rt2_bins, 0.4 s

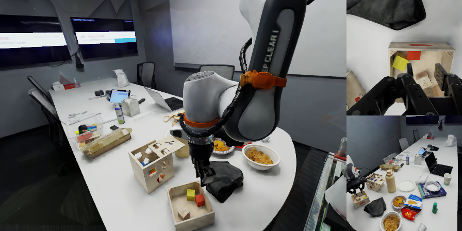R 341 192 133, -1 -1 -100, -90 43 1, 37. Camera 108 469 542, 71 -56 -42, -65 -76 -9

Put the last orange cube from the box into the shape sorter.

0 129 129 112 129 128 124 150
